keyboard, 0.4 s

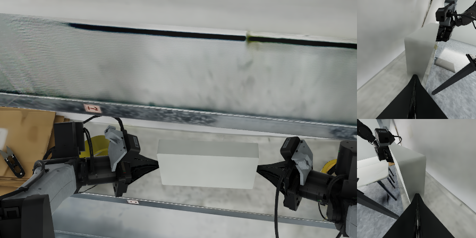R 138 777 346, -84 30 45, 50 12 86, 0. L -89 780 366, 92 31 23, 29 -15 -95, 0. Camera 899, -4 85 52, 100 5 0

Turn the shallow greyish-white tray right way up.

R> i40 q12 l19 L> r1 i42 e12 j9
